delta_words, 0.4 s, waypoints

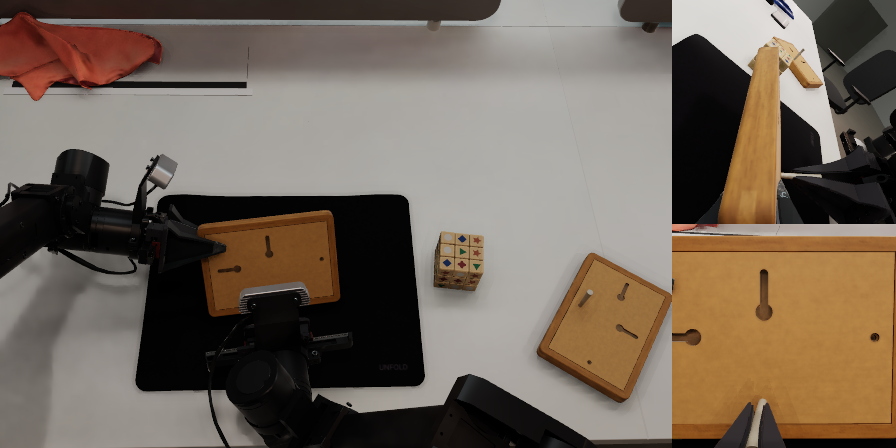R -55 808 348, -15 35 92, 99 1 16, 6. L -131 774 416, 98 19 -1, 12 -67 -73, 21. Camera 857, 2 87 50, 100 -3 0

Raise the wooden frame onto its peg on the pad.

R left 1 tipaway 0 open 30 L right 0 close 21
